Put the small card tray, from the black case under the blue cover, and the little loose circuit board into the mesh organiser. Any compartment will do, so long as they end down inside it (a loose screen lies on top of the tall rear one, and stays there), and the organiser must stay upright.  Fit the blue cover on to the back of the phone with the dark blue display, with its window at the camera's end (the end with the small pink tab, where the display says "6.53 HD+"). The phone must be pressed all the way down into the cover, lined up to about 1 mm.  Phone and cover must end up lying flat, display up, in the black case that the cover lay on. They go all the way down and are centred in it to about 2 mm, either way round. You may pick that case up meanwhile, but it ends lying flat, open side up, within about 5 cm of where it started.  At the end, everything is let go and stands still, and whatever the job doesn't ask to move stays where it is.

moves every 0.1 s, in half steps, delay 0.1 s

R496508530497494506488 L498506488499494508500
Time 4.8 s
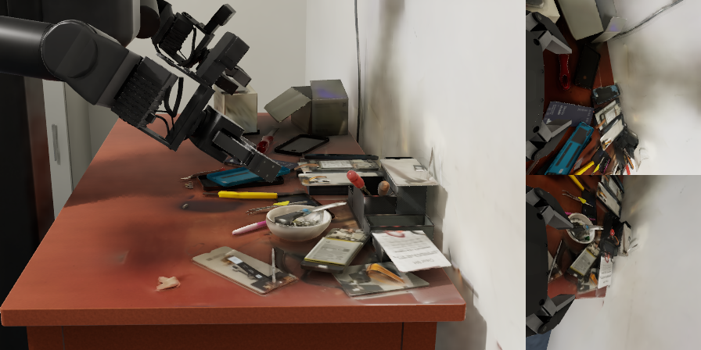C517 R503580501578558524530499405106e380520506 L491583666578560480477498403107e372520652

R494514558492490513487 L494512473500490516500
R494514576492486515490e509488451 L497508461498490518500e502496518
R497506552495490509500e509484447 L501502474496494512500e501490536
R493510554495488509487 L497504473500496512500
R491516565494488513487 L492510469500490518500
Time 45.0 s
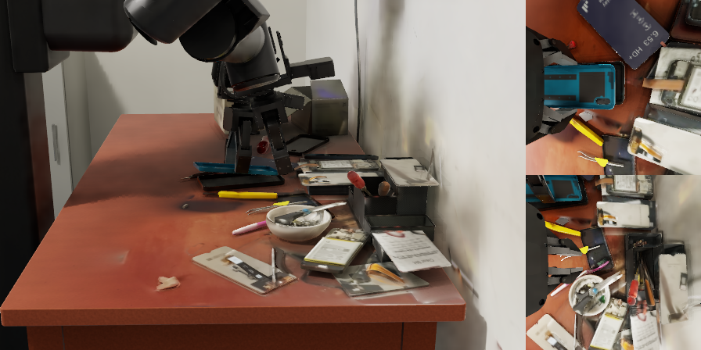C517 R507597559526597501505500400023e471518479 L485613605491598484528487405077e447531683

L501512508500498502490
L499510508510498503490
L501510508520500503490
L506508497518500500490
L508508497514500498490e525504481
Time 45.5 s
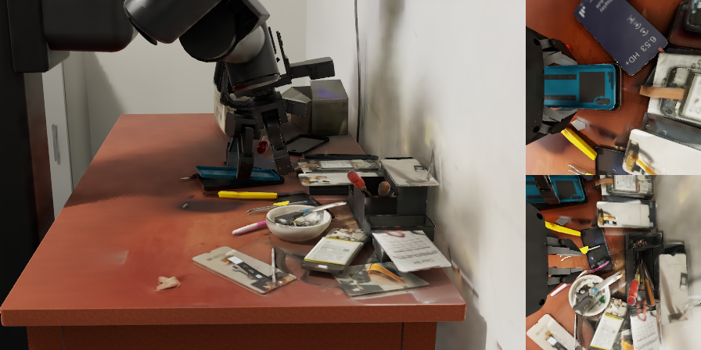C517 R507597559526597501505500400023e471518479 L486616608489599492529495404077e448532681

L506504499508502499490e523496493
L508504501505502495490
L510506501503500492490
L504504499501500494490
L502506498503500490490
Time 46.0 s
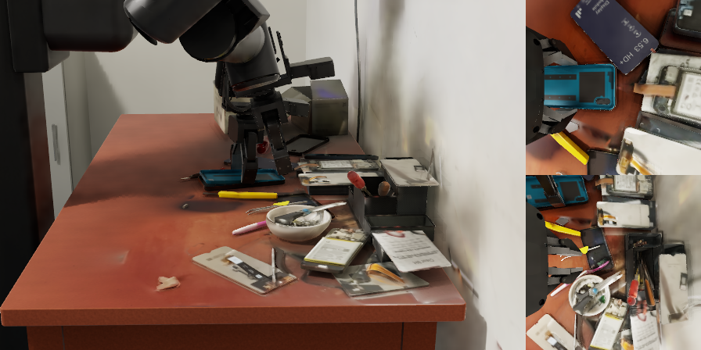C517 R507597559526597501505500400023e471518479 L488618608493600498529500404077e451532679

L502508500504500488490
L494506497501500494514e503496504
L494504499500500500508e507494505
L496502503500502502506
L501500504
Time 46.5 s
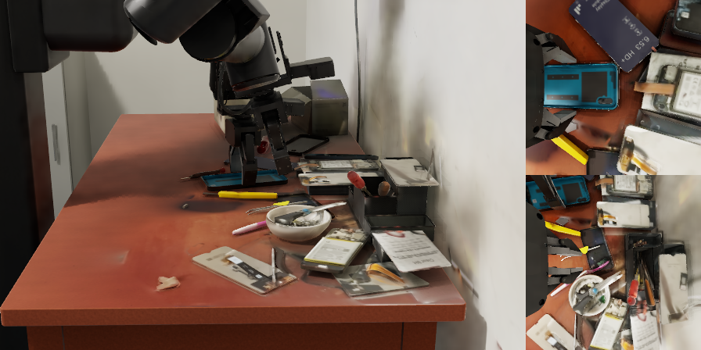C517 R507597559526597501505500400023e471518479 L488619607499600499529500404085e451532679

hold
hold
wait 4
L501474504500506500500
L501450510500510498500
L507440521500522498500
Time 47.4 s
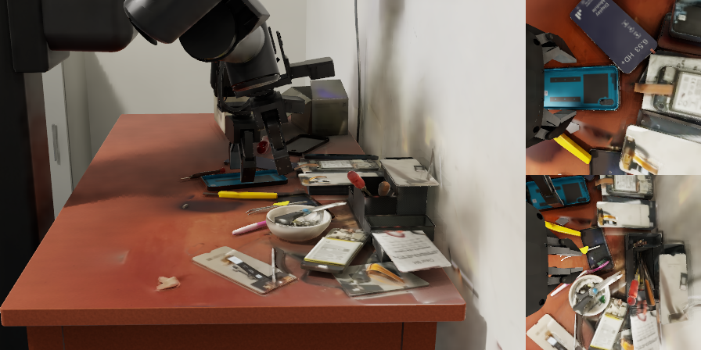C517 R507597559526597501505500400023e471518479 L488616609498600500526500403085e452531681

L506444531500532498500
L512456546501534496500
L507468553500534498500
L508482564502534498510
L509492568502534498510
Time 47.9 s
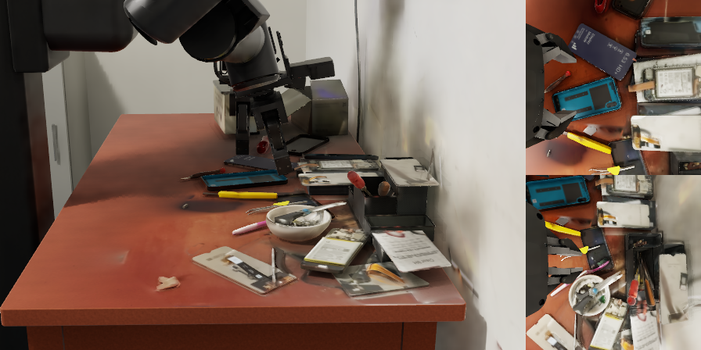C517 R507597559526597501505500400023e471518479 L488605620499600499495499400087e455521691

L509498570502534498515
L511500572502532498510
L508500545502518498506
L507506537502518498506
L501514534500524500500
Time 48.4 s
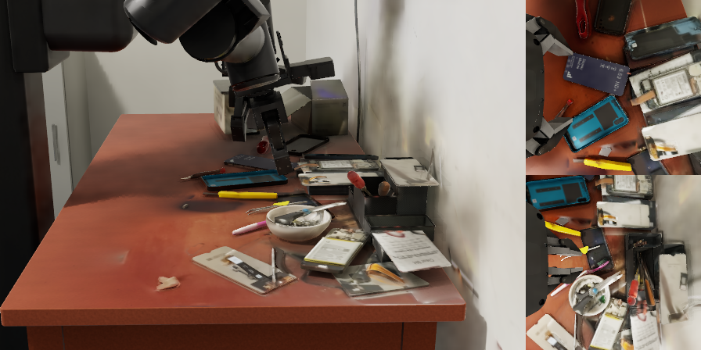C517 R507597559526597501505500400023e471518479 L489605632500600500472500404103e456513696

L505514539502520500500
L504516527502516498500
L504518517500512498500
L498518512500510500500
L501514510500508500500
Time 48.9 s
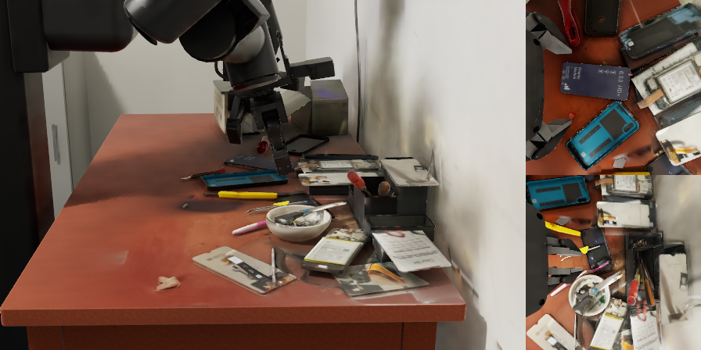C517 R507597559526597501505500400023e471518479 L490609639500600500457500410106e457511697

L501512506500508500500
L501510506500506500500
L499510504500506500500
L499510504502506500500
L500510502500506500500
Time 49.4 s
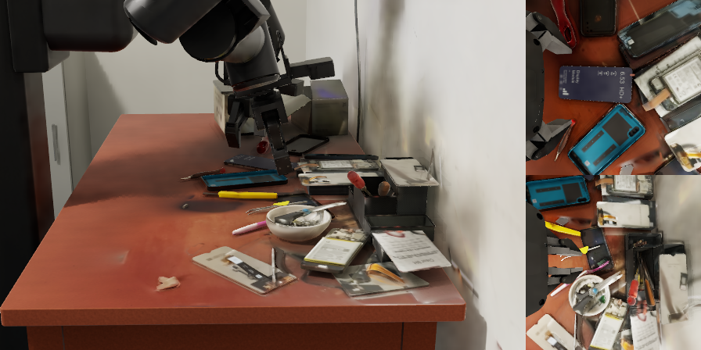C517 R507597559526597501505500400023e471518479 L490612641500600500452500412106e457511697

L502506498
hold
hold
hold
hold
L515510494500502500489
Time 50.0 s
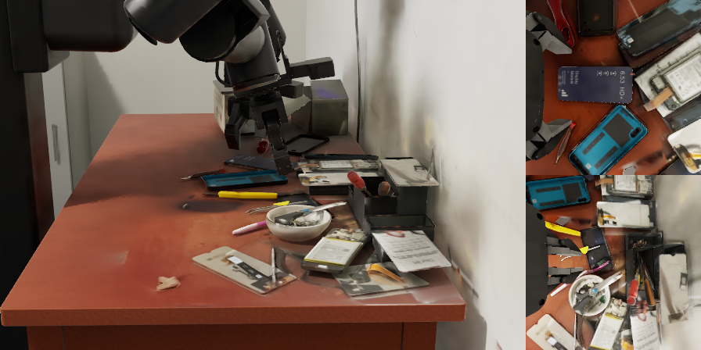C517 R507597559526597501505500400023e471518479 L490612641500600500451500413106e458512697

L528516490500502500489
L532516486500502500491
L526514489
L519510492
L513510496
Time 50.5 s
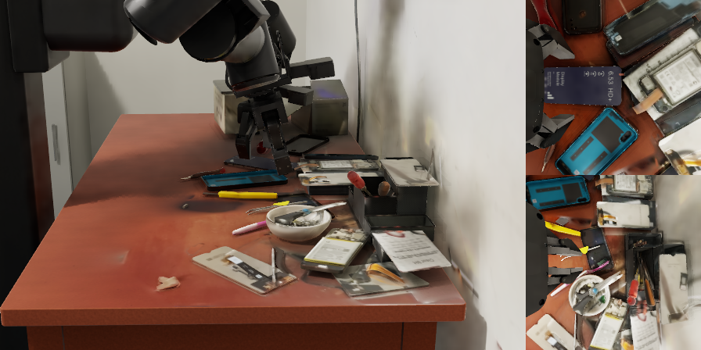C517 R507597559526597501505500400023e471518479 L496616639500600500450500414095e462514693

L509512495
L504512497
L504510497
L504510497
L506510497
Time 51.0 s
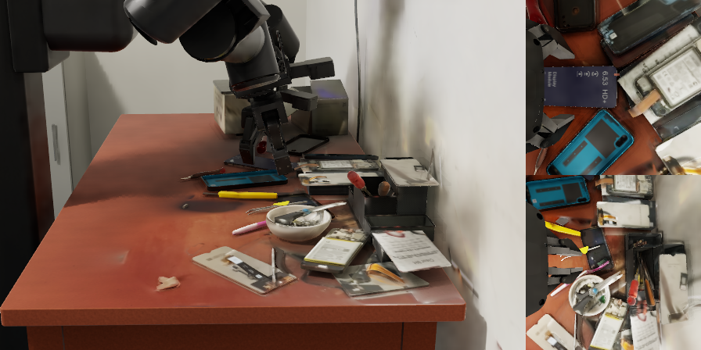C517 R507597559526597501505500400023e471518479 L497619638500600500449500414095e463515691

L504508499
L502504498500500498469
L500502498500500498469
L498500498500500500476
L498500500500500502491
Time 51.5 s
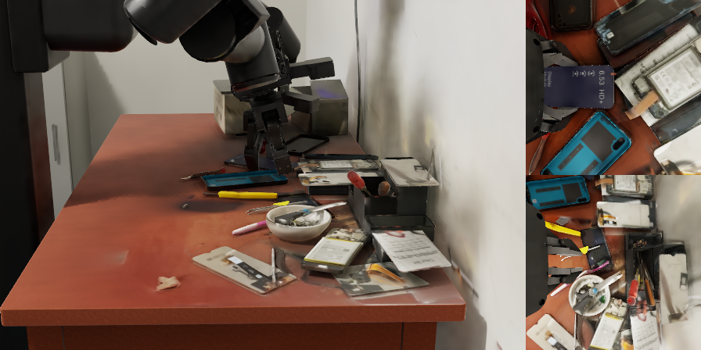C517 R507597559526597501505500400023e471518479 L499620638501600500449500414074e463516690

L498500500500500500491
L498500498500500500491
hold
hold
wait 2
L492468501500498500490
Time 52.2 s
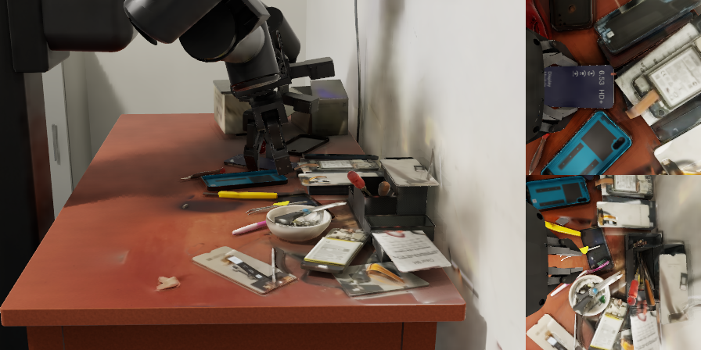C517 R507597559526597501505500400023e471518479 L498620638500600500449500414074e463516690

L484438500500494500490
L489432488500478498490
L491438475500466498490
L482460457498464500490
L477478448498464500490
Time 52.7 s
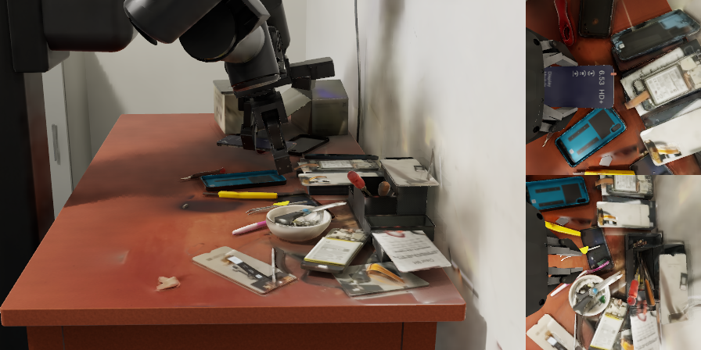C517 R507597559526597501505500400023e471518479 L495606634500600501466501406074e459514694

L470492437500464500490
L469498429498464500490e473544476
L466500425496464501490
L463502428498464502490
L476502454498480502490
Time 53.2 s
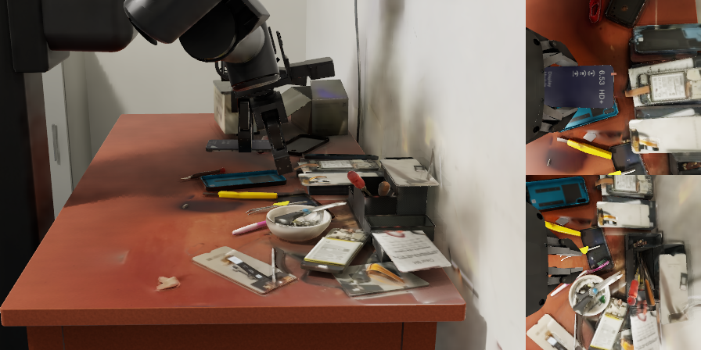C517 R507597559526597501505500400023e471518479 L488605618501600502503501400074e453523690

L479506459498482502490
L487508460500474500490
L480508455498478500490
L488516472498484500490e500512486
L494520485498488500490e507504491
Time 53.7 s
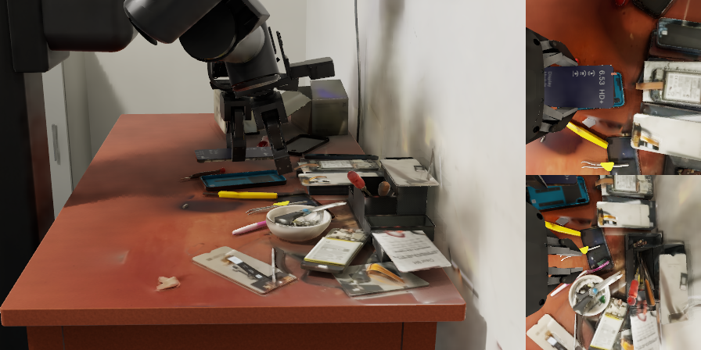C517 R507597559526597501505500400023e471518479 L484607609500600501519501402074e450529684

L499520492500492500490
L501516492500494498490
L501514492500494498490
L497512494500494500490
L499510494
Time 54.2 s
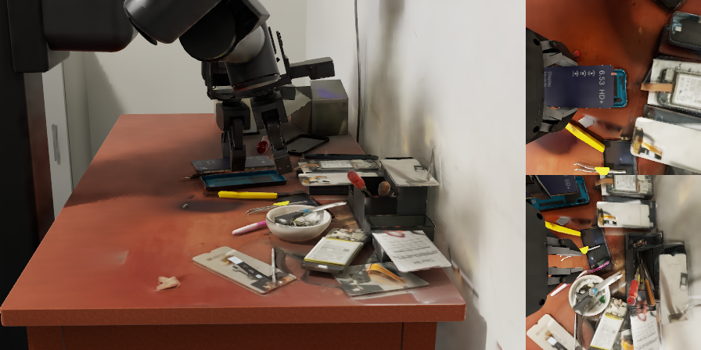C517 R507597559526597501505500400023e471518479 L483611607500600500526500403074e450530682

L499510496500496500490e512498498
L501510496500494500490e514496498
L504508499
L506504499
L504500499
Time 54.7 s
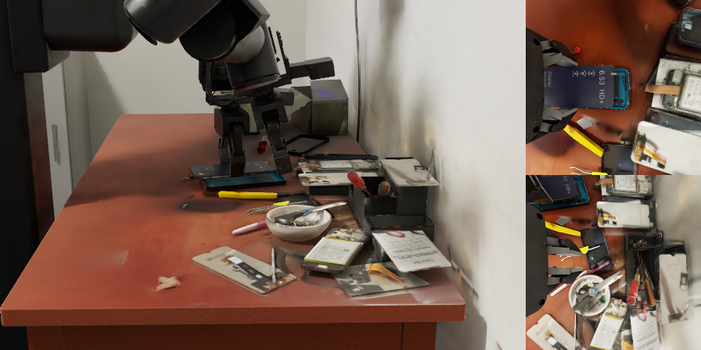C517 R507597559526597501505500400023e471518479 L482614606499600500529501404074e451530681

L504498499
L504498499
L504498499
L504498499
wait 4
L504500501
L508502501
L512504502
L510504503
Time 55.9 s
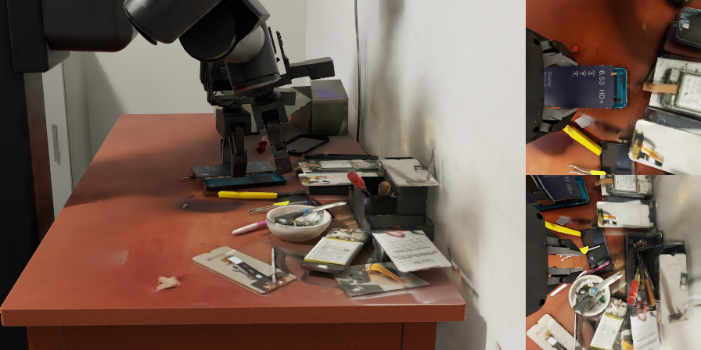C517 R507597559526597501505500400023e471518479 L484614606500600500529500404074e452530681

L510502503
L510502503e518490502
L512504504e520490503
L511504506
L509504505
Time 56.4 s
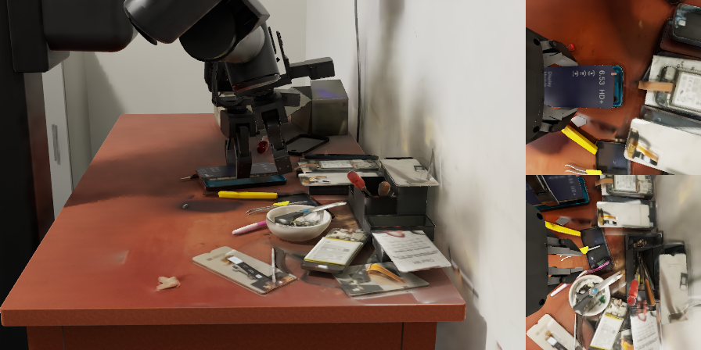C517 R507597559526597501505500400023e471518479 L486614607500600500529500404074e455529681

L508504503
L510504503
L508502503
L508504503500502500490e514492502
L506508503e516492500
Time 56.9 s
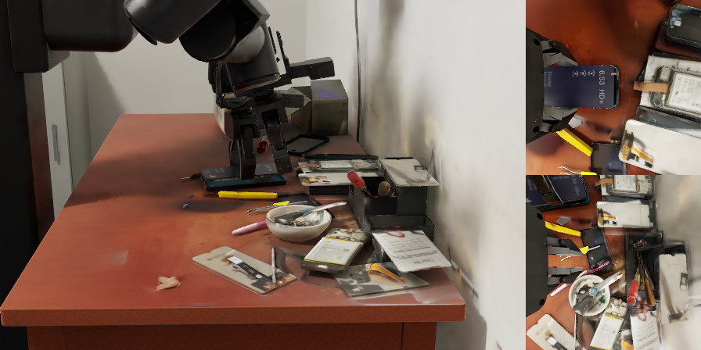C517 R507597559526597501505500400023e471518479 L488615607500600500529500404074e456529681

L507510505
L504512503
L500512502
L498508502
L498508502
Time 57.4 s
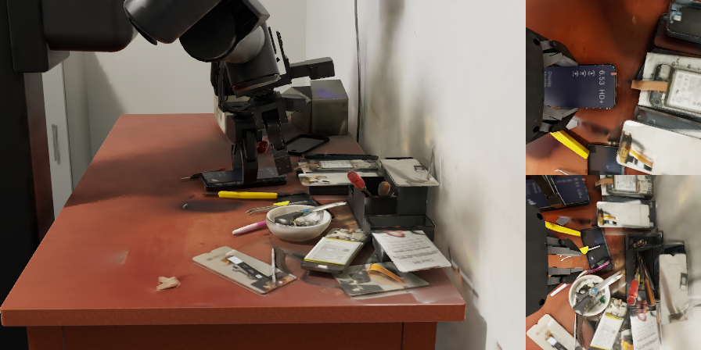C517 R507597559526597501505500400023e471518479 L489617607500600500528500404074e458528680

L498510502
L498512502
L498514502
L500500500
L500500500
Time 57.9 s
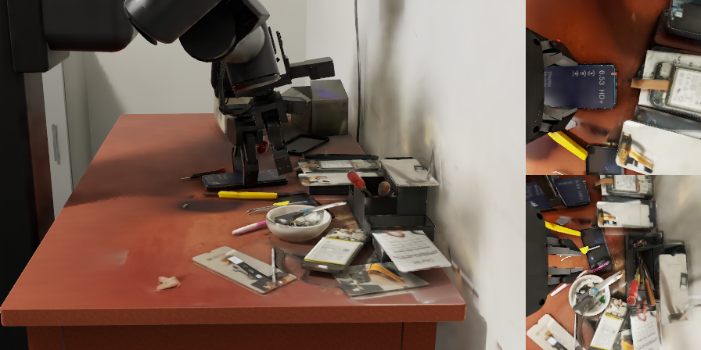C517 R507597559526597501505500400023e471518479 L489618607500600500528500404074e458529680

hold
hold
L500500502500500500514
L500498502500500500511
L500488502500500500509
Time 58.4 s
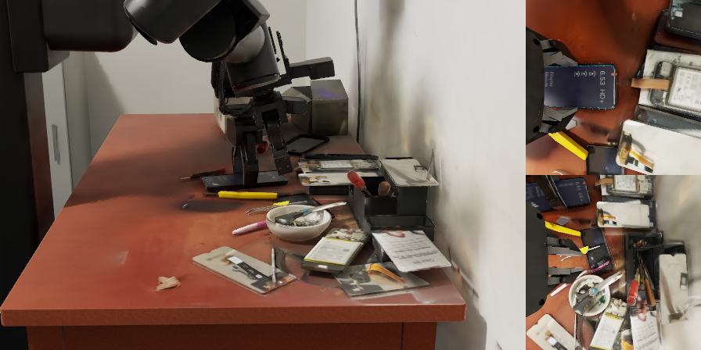C517 R507597559526597501505500400023e471518479 L489618607500600500528500404079e458529680

L500480502
L501478504500500500464
L501480504500500500464
L501488504500498500473
L501496504500498500492
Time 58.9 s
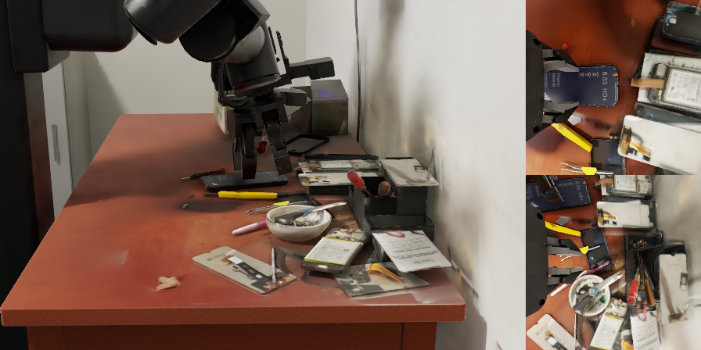C517 R507597559526597501505500400023e471518479 L489614606500600500527500404053e458528681

L499500504e508494503
L499500504
L501500504
L499502504
hold
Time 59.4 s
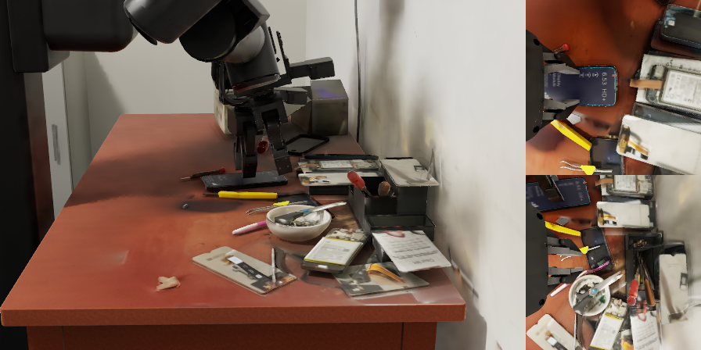C517 R507597559526597501505500400023e471518479 L489613607500600500528500404049e459527681

hold
L498506502
L500510500
L500512500
L498510498
L496510497
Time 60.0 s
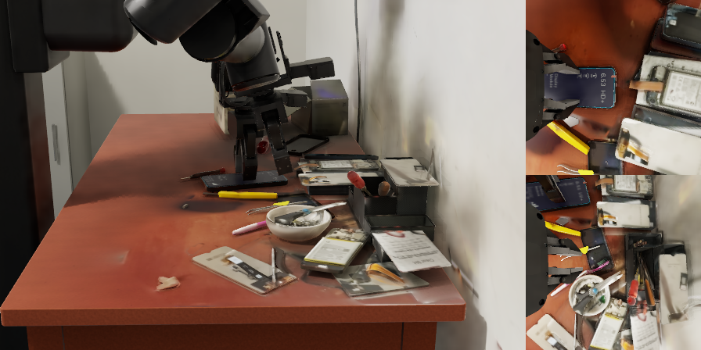C517 R507597559526597501505500400023e471518479 L490615607500600500528500404049e459527681

L496510497
L497508496
L499508496e513496496
L499510496e513496496
L500500500
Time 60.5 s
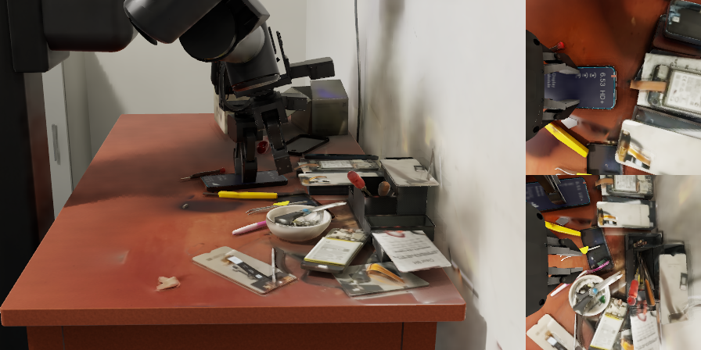C517 R507597559526597501505500400023e471518479 L489616607500600500528500404049e460527681

L500500500
hold
hold
L488474496500500500512
L479446493500500500512
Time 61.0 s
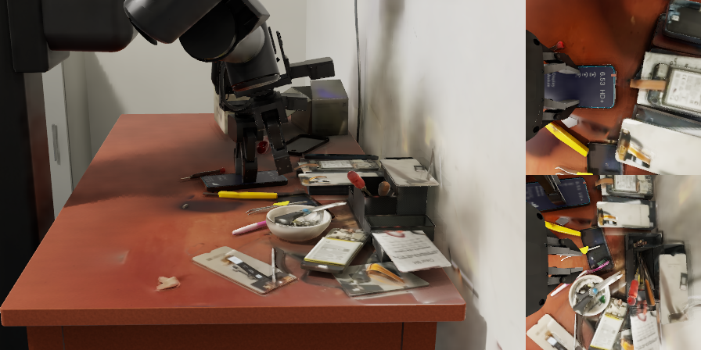C517 R507597559526597501505500400023e471518479 L489616607500600500528500404051e460526681

L467446488498500500531
L461458487498500500525
L453466486500500500539
L450468485500500500527
L467482490500502502517
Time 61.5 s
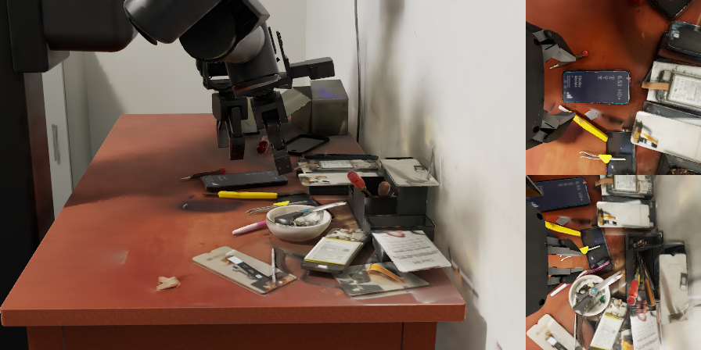C517 R507597559526597501505500400023e471518479 L481604604501600500529500404096e458526684

L486494496500502502505e506494503
hold
hold
hold
hold
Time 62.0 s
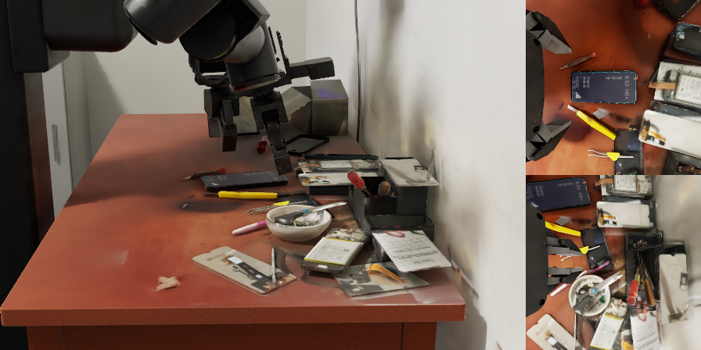C517 R507597559526597501505500400023e471518479 L478603604500600500528500404107e457526684

hold
hold
hold
hold
hold
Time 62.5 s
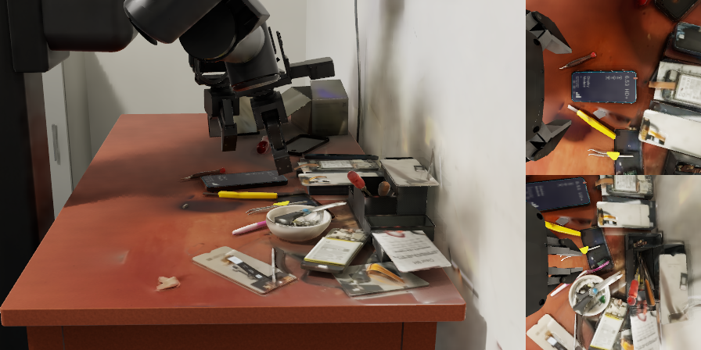C517 R507597559526597501505500400023e471518479 L478603603500600500528500404107e457525684

hold
hold
hold
hold
hold
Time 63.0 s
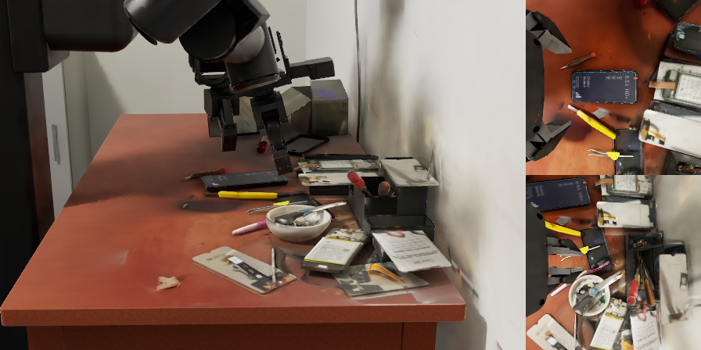C517 R507597559526597501505500400023e471518479 L478603603500600500528500404107e457525684

done
